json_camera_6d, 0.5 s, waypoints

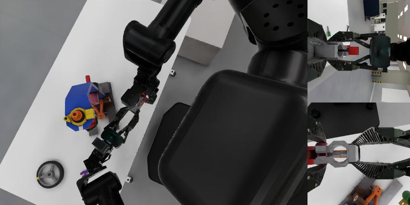R -46 -19 813, -15 36 92, -82 -56 9, 44. L -81 29 774, 55 -77 33, 83 55 -9, 26. Camera 958, 0 -18 -98
{"right": {"position": [-0.046, -0.019, 0.813], "rotation": [-0.545, 0.745, -0.384, -0.825, -0.559, 0.087], "gripper": 0.044}, "left": {"position": [-0.081, 0.029, 0.774], "rotation": [0.114, -0.327, -0.938, 0.830, 0.550, -0.091], "gripper": 0.026}}

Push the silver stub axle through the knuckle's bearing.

{"right": {"position": [-0.054, -0.008, 0.811], "rotation": [-0.544, 0.745, -0.385, -0.825, -0.559, 0.084], "gripper": 0.000}, "left": {"position": [-0.081, 0.029, 0.774], "rotation": [0.114, -0.326, -0.938, 0.829, 0.552, -0.091], "gripper": 0.000}}
